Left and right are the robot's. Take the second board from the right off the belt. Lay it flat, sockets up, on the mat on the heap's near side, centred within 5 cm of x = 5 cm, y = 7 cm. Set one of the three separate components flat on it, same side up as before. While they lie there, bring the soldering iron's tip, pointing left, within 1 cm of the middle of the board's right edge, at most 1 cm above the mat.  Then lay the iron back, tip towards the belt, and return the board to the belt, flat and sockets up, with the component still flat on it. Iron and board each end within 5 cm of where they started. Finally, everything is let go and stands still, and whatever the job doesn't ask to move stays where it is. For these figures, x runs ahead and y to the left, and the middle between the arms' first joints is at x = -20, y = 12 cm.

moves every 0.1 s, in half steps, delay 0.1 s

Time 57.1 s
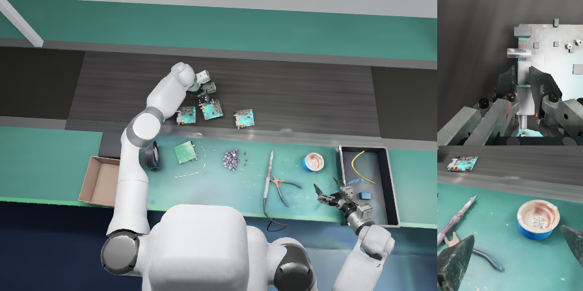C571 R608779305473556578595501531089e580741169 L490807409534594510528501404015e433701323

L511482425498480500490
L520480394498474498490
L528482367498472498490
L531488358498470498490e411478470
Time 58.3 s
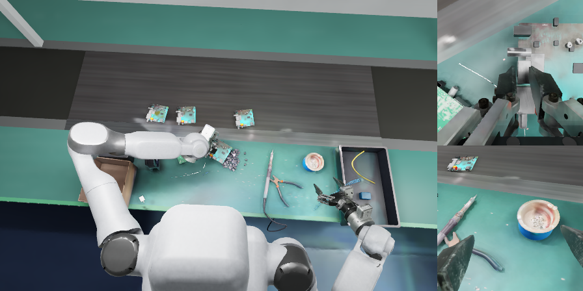C571 R608779305473556578595501531089e580741169 L493803346517593532587501450015e399694315

L517502362498468498490e546518520
L517500364498468498490e567512528
L510500369498468502490
L509502367498468500490
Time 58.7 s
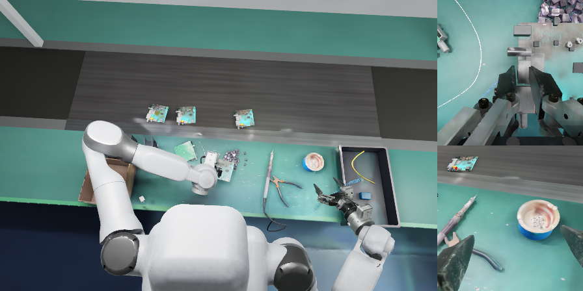C571 R608779305473556578595501531089e580741169 L495802324510593535596500472015e406698318

L513522384498476498490e594528521
L511542405496482498490e598518519
L497550452498492502490
L496554478
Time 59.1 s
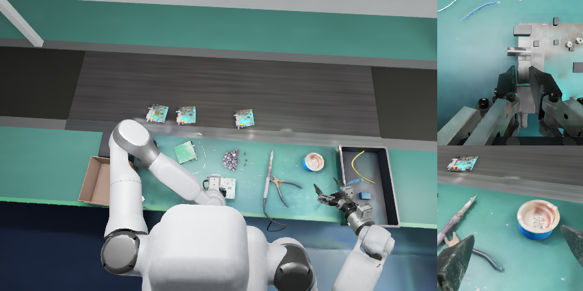C571 R608779305473556578595501531089e580741169 L497807300503594535600499493015e425705322

L496540496e526508502
L498526496e524496504
L498510504
L496504502
